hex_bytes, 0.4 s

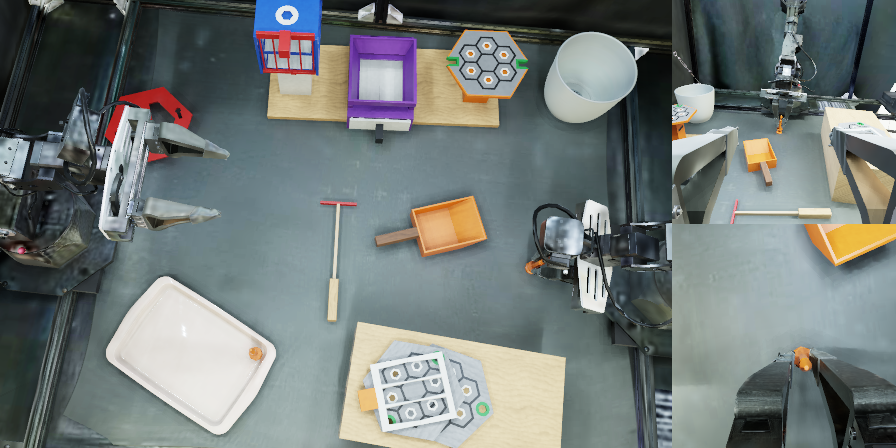R 317 882 210, -50 86 9, 16 -1 99, 8. L -129 644 248, 100 3 -8, -8 -6 -99, 65. Camera 916, 1 96 30, 100 -1 0

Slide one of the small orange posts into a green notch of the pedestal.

8097FB7F78047F9804FFF800800800800800800000
